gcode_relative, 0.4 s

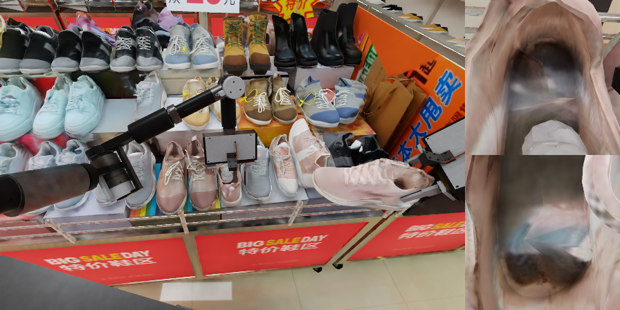R 529 -312 228, -2 51 -86, 100 3 0, 74. L 543 95 73, -39 -16 -91, -37 93 0, 82. Base. Head 13 47. Camera 139 16 638, 67 13 -73, 23 -97 3

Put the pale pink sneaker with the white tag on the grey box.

T1 G91 G1 X0.0 Y0.0 Z0.0 A0.0 B0.0 C0.0 S33.3
T2 G91 G1 X-1.2 Y-0.3 Z-1.1 A0.0 B0.0 C0.0 S25.2
